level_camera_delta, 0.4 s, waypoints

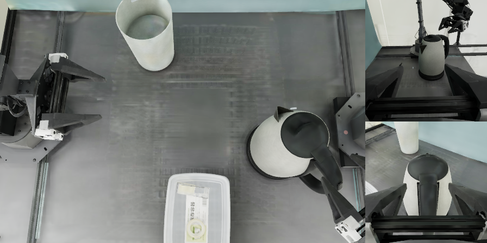R 266 546 34, -55 27 79, 82 0 57, 63. L -177 489 164, 100 0 -4, -4 -2 -100, 64. Camera 804, -5 97 24, 100 5 0

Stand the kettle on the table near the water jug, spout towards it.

R487548519502498498500 L500500500
